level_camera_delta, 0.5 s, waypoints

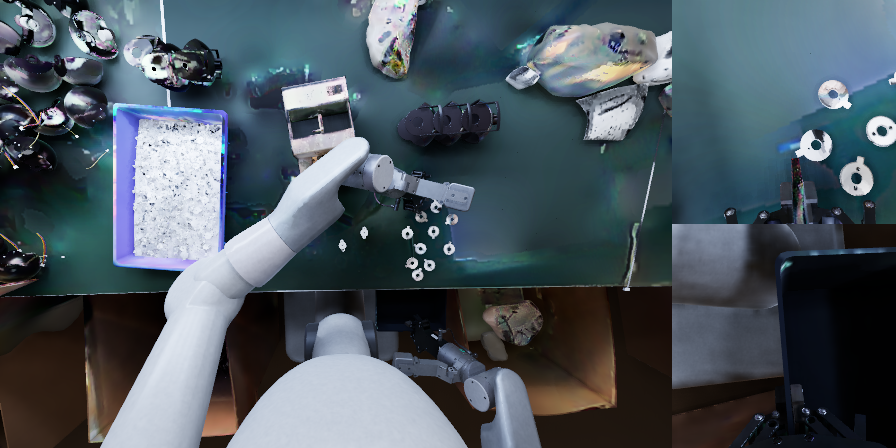R 193 793 -354, -42 90 9, -1 -11 99, 3. L 198 699 3, 63 77 -15, -23 0 -97, 8. Camera 734, -1 100 -9, 100 1 0

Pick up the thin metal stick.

R497499499500499500497 L532522511499502501492
